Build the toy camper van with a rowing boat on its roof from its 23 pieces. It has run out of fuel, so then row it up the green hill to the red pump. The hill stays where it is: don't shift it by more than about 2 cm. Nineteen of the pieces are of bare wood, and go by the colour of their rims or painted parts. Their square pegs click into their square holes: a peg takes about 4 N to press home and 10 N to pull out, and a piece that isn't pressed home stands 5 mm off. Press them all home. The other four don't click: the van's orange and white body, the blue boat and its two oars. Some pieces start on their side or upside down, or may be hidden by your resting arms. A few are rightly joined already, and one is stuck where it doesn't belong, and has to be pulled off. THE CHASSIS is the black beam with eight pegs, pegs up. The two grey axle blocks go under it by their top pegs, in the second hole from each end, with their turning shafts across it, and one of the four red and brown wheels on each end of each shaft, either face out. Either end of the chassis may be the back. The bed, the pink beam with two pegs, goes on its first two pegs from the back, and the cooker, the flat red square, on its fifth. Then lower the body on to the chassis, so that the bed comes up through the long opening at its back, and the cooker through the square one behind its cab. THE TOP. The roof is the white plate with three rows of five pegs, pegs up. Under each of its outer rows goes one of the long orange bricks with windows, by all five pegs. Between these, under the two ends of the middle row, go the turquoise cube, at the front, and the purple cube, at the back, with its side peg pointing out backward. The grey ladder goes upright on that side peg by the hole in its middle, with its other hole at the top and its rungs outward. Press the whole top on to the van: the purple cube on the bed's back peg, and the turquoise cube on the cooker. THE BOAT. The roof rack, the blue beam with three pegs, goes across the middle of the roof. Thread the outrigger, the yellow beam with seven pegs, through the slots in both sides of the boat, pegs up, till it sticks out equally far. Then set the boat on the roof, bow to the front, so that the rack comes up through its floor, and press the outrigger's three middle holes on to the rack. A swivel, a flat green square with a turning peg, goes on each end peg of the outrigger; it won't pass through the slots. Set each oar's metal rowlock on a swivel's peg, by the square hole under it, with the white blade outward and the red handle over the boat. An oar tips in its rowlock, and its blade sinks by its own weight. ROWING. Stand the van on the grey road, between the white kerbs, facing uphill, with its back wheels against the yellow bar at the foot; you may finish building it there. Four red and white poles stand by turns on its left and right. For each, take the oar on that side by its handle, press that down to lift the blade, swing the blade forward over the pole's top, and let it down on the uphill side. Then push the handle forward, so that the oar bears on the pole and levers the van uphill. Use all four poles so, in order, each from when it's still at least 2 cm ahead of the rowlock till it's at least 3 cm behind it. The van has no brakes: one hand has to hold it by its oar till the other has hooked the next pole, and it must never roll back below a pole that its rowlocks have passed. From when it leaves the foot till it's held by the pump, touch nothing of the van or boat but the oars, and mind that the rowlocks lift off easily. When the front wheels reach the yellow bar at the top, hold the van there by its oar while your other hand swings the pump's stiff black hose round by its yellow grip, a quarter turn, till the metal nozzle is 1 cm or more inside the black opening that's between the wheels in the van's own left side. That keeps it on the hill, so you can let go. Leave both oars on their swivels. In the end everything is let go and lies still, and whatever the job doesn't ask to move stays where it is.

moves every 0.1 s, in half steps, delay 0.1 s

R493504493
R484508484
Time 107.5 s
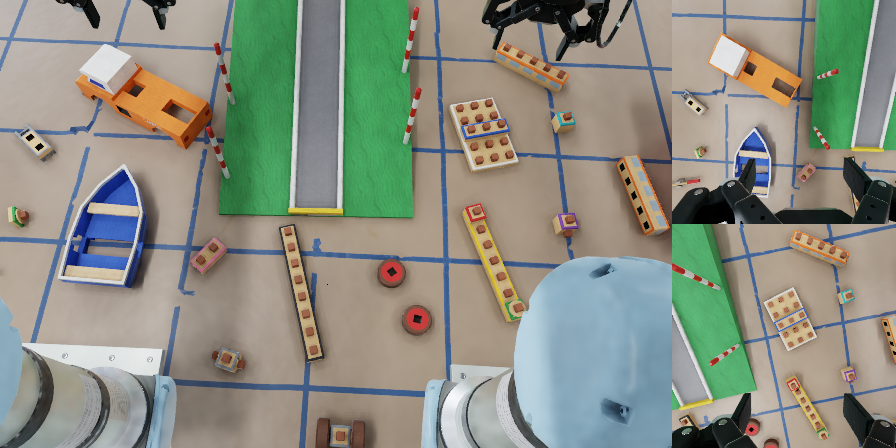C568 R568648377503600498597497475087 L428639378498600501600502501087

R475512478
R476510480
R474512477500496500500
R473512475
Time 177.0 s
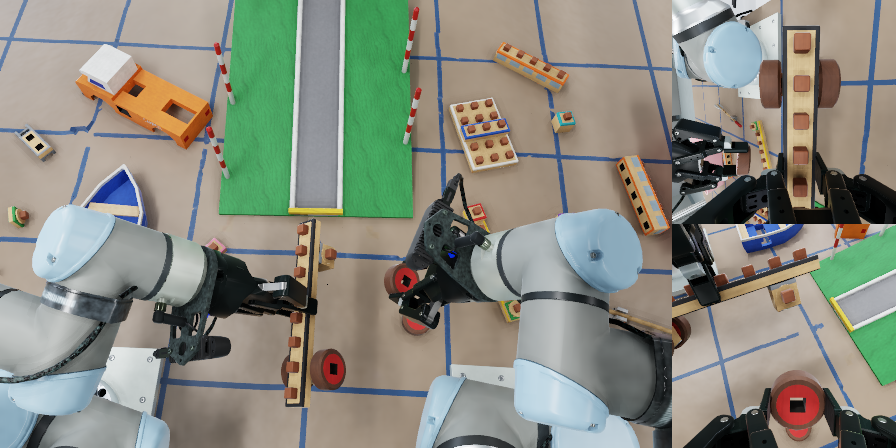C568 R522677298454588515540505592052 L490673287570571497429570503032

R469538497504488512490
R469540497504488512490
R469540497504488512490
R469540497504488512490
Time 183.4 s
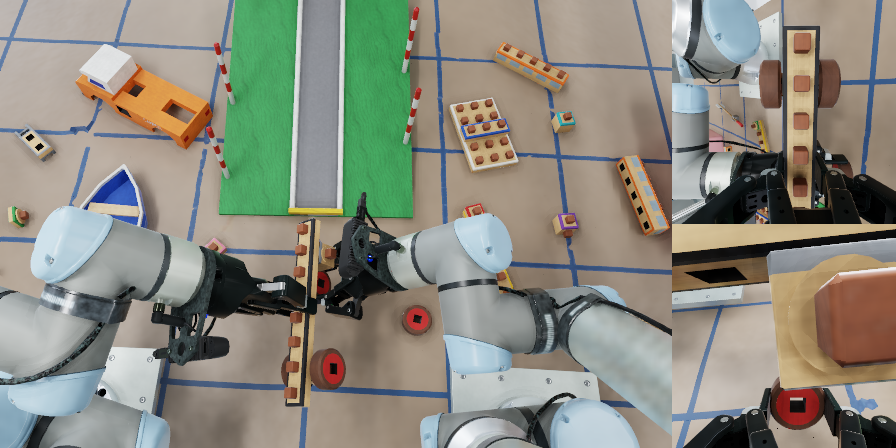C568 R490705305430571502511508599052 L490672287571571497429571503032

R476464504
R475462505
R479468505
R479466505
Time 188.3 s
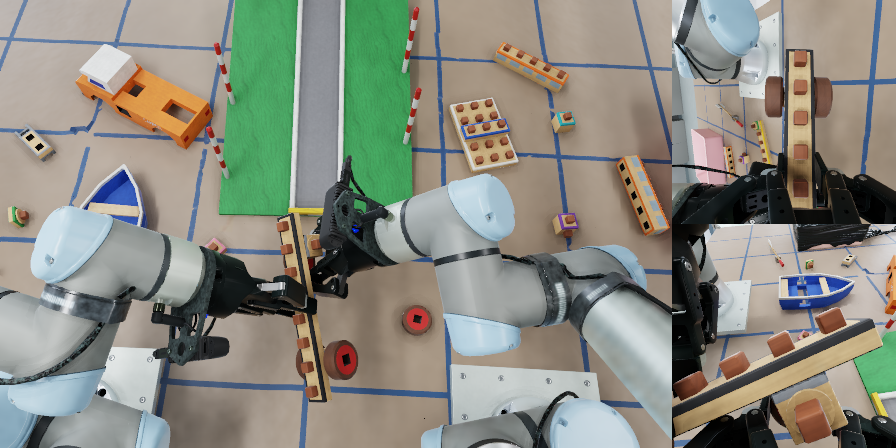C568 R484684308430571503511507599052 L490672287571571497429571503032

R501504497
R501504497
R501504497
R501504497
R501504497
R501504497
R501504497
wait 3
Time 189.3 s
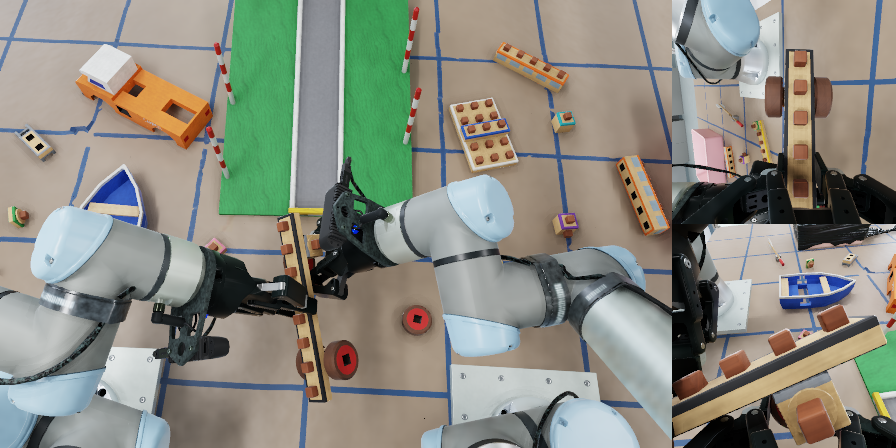C568 R484685308430571502511508599052 L490672287571571497429571503032

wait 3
R501496502
R504494502
R506492501
R508490502
R508488502
R509486503
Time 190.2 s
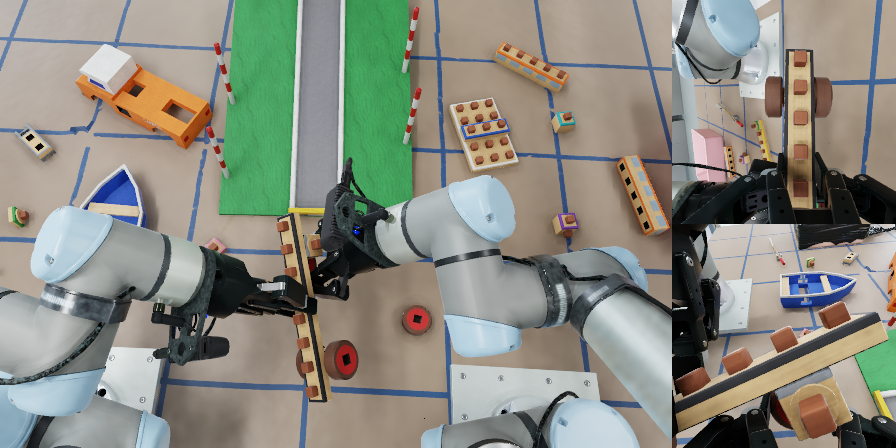C568 R485685307430571502511508599052 L490672287571571497429571503032

R507488503
R505490504
R502494503
R501494502
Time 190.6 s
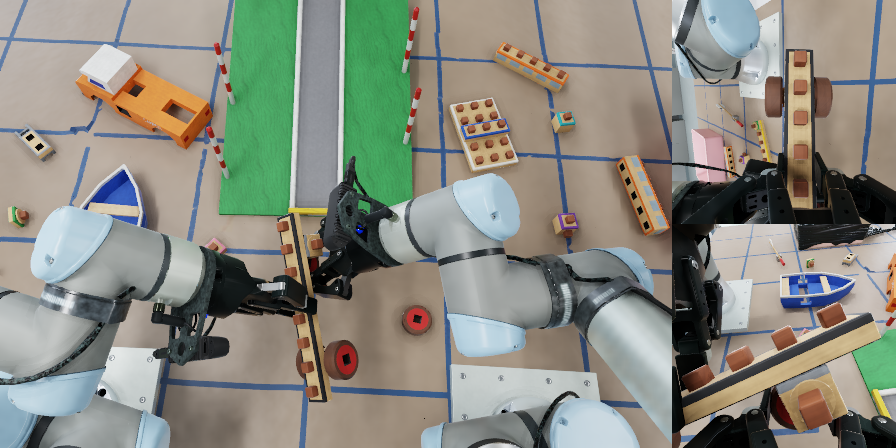C568 R486684307430571502511508599052 L490672287571571497429571503032

R499496503
R499496503
R499496503
R499496503
R499496503
R499496503
R499496503
hold
R498500501
R498502501
R496504501
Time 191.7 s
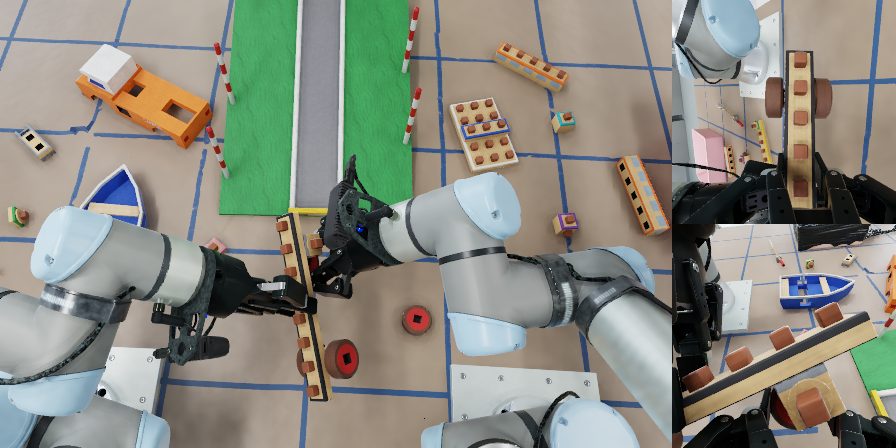C568 R486683308430571502511508599052 L490672287571571497429571504032

R496506501
R494508499
R496508498
R495508496
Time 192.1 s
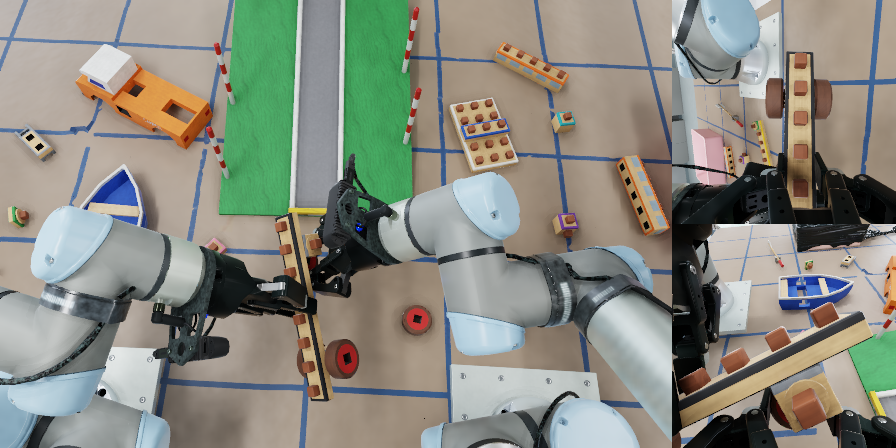C568 R485683308430571503511507599052 L490672287571571497429571503032

R495510496
R495512496
R495512496
R497512495
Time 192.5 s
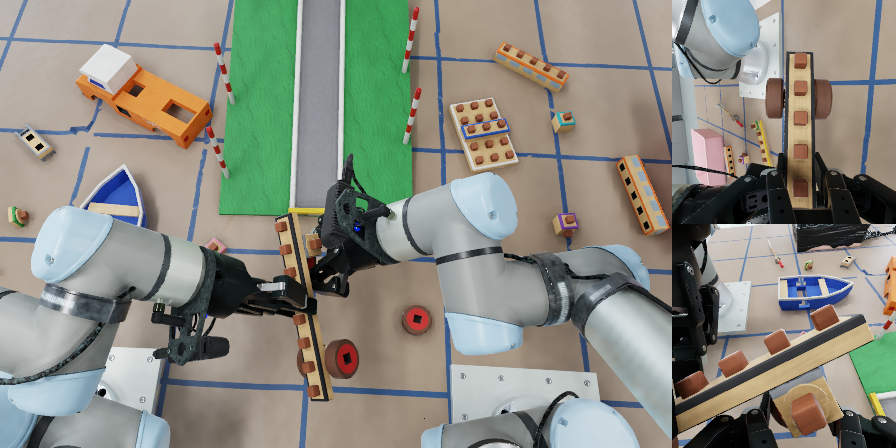C568 R485683308429571503511507599052 L490672287571571497429571503032

R497512495
R498510494
R499510496
R501508494
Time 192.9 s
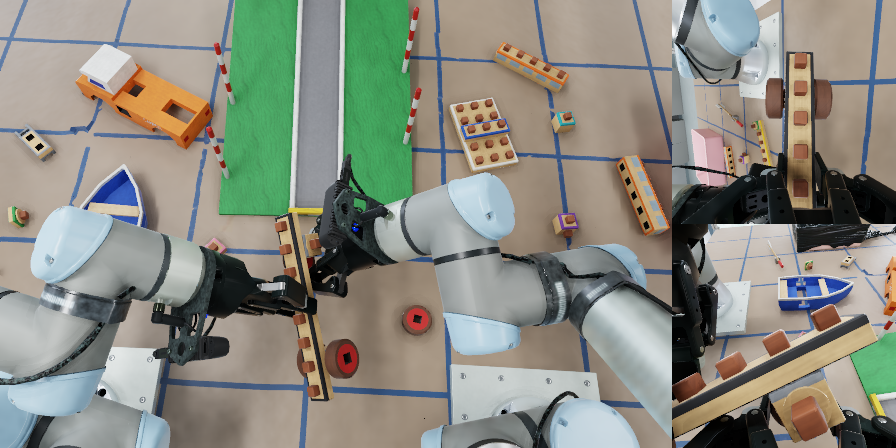C568 R484684309429571503511507599052 L490672287571571497429571503032

R501508494
R501508494
R501508494
R501508494
R501508494
R501508494
R502506496
R501504497
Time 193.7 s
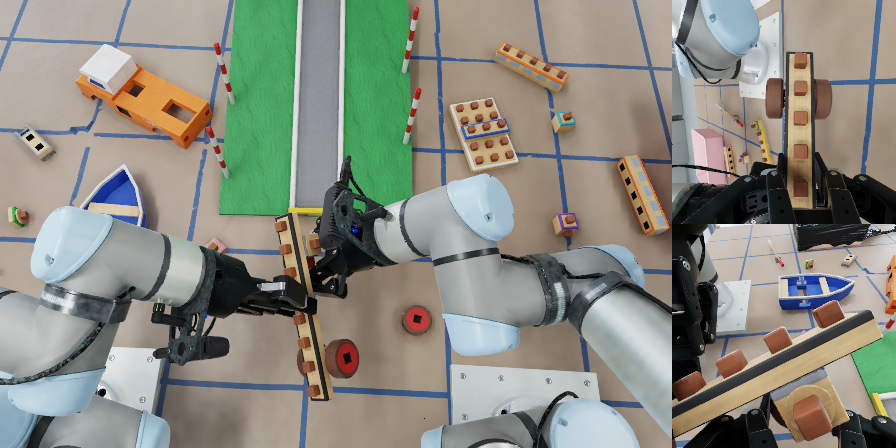C568 R484685308430571503511507599052 L490672287571571497429571503032

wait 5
R501496502
R504492502
R507490503
R508488502
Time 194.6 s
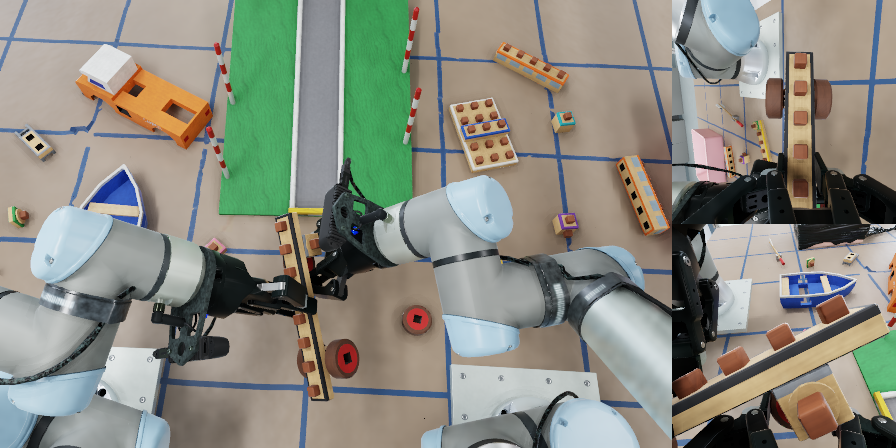C568 R484685308430571502511508599052 L490672287571571497429571503032

R509486503
R509486503
R507490503
R504492502
